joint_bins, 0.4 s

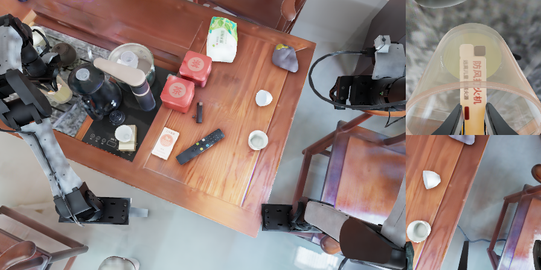R joints -12 77 99 -85 -5 -12, 273 -353 316, 47 -1 -88, 2 -100 2, 98. L joints 26 151 140 -91 -5 24, 399 524 30, -22 -1 -97, 3 -100 0, 19. Camera -6 -11 819, 31 0 -95, 4 -100 1

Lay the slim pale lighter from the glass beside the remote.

128 128 128 128 128 128 255 128 129 129 128 128 128 37
